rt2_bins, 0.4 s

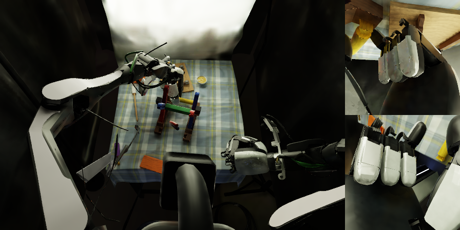R 278 -181 86, 42 2 -91, 29 -95 11, 31, tips 44 101 68, 46 44 73, 24 75 6, 38 73 -9, 50 73 -26. L 488 14 23, -48 -66 -58, 87 -23 -44, 29, tips 38 -100 72, 39 -44 74, 23 -73 11, 38 -73 -4, 48 -73 -18. Camera -12 25 755, 50 1 -86, 3 -100 1

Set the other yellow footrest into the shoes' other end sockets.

0 117 126 114 131 171 89 156 128 128 128 128 128 128 128 128 128 128 128 128 128 128 128 128 128 128 128 128 128 160 128 128 128 128 128 128 128 128 128 128 128 128 128 128 128
